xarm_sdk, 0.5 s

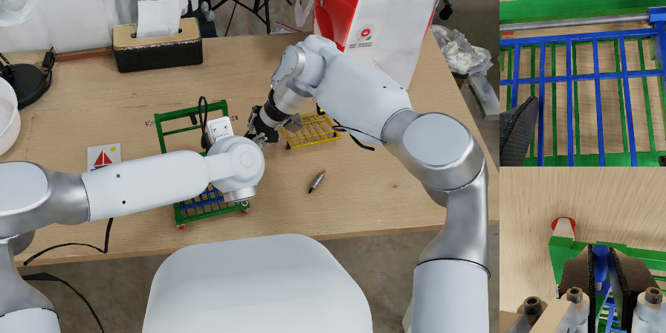R 689 -74 67, 9 44 -90, -98 -14 -16, 9. L 623 1 72, 57 11 -82, 15 -99 -2, 80. Camera -122 22 1037, 62 -8 -78, -13 -99 0
right.set_servo_cartesian([688.9, -74.0, 67.2, -169.6, 24.5, -77.4])
right.set_gripper_position(76)
left.set_servo_cartesian([623.1, 1.1, 71.8, -178.6, -35.4, 8.1])
left.set_gripper_position(698)

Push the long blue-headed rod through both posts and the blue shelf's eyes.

right.set_servo_cartesian([687.5, -56.8, 68.1, -169.5, 24.6, -77.3])
right.set_gripper_position(0)
left.set_servo_cartesian([623.2, 1.5, 72.1, -178.6, -35.4, 8.2])
left.set_gripper_position(346)
